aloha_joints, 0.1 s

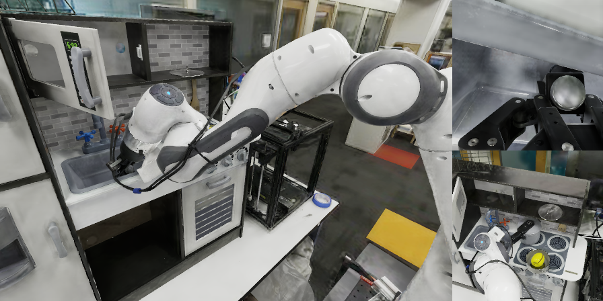R joints 13 34 14 -94 -34 161 31, 740 364 486, 58 20 -79, -33 94 0, 30. Camera 91 531 904, 65 -59 -48, -65 -76 5
[0.227, 0.591, 0.253, -1.638, -0.597, 2.819, 0.540, 0.34]

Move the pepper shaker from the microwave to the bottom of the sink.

[0.263, 0.592, 0.200, -1.640, -0.637, 2.862, 0.610, 0.06]
